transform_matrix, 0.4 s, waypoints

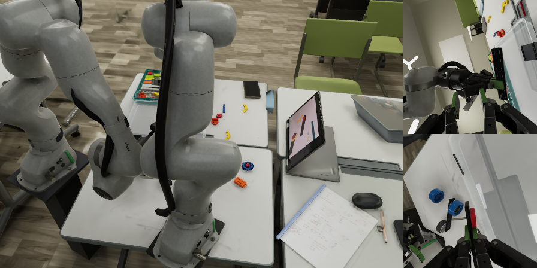R 311 -25 109, -61 3 -79, 79 6 -61, 6. L 224 -74 186, 100 0 0, 0 18 -98, 39. Camera -476 -591 962, 64 34 -69, 48 -88 0
right matrix: -0.025 0.793 -0.609 0.311 0.998 0.057 0.033 -0.025 0.061 -0.606 -0.793 0.109; gripper: 0.006
left matrix: -0.001 0.001 1.000 0.224 -0.984 0.176 -0.001 -0.074 -0.176 -0.984 0.000 0.186; gripper: 0.039

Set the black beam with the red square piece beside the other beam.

right matrix: -0.031 0.519 -0.854 0.302 0.994 0.106 0.028 -0.032 0.105 -0.848 -0.520 0.145; gripper: 0.000
left matrix: -0.002 0.001 1.000 0.224 -0.985 0.175 -0.002 -0.074 -0.175 -0.985 0.001 0.185
